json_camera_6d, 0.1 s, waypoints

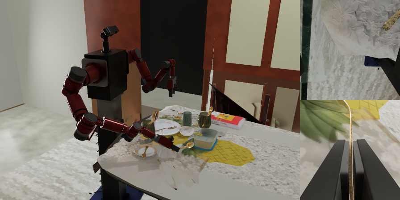R 156 289 1554, 84 50 20, 26 -4 -97, 3. L 192 -53 2299, 2 94 33, -31 32 -89, 78. Camera 859, 0 -94 -34
{"right": {"position": [0.156, 0.289, 1.554], "rotation": [0.473, -0.866, 0.162, 0.256, -0.040, -0.966], "gripper": 0.003}, "left": {"position": [0.192, -0.053, 2.299], "rotation": [0.949, 0.087, -0.303, -0.315, 0.319, -0.894], "gripper": 0.078}}

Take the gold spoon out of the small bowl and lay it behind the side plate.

{"right": {"position": [0.168, 0.307, 1.569], "rotation": [0.529, -0.824, 0.204, 0.332, -0.020, -0.943], "gripper": 0.000}, "left": {"position": [0.192, -0.053, 2.299], "rotation": [0.949, 0.087, -0.303, -0.315, 0.319, -0.894], "gripper": 0.078}}
